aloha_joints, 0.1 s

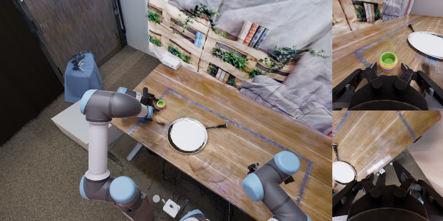R joints -204 -117 117 -88 -89 18, 323 -239 306, -2 3 -100, -66 -75 -1, 85. L joints -154 -46 106 -166 -144 69, 592 471 33, 51 -65 -57, -78 -62 0, 76. Camera -93 -58 1262, 46 31 -83, 56 -83 0
[-2.685, -0.807, 1.852, -2.904, -2.505, 1.210, 0.89, -3.555, -2.038, 2.038, -1.539, -1.552, 0.307, 1.00]

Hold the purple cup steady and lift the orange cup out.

[-2.690, -0.798, 1.845, -2.917, -2.502, 1.204, 0.89, -3.555, -2.038, 2.038, -1.539, -1.552, 0.307, 1.00]
